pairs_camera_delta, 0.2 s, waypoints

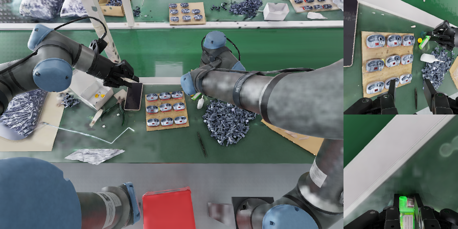R 157 -131 892, 0 44 90, 73 61 -30, 21. L -152 -127 677, 65 24 72, 74 -42 -53, 39. Camera 759, -1 -44 -90

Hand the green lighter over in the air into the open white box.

R: position x=+0 y=+0 z=+0 rotation rx=-0.1 ry=+0.0 rz=+0.0 grip=-21 | L: position x=+32 y=+0 z=-17 rotation rx=+1.4 ry=+6.0 rz=+2.4 grip=+1
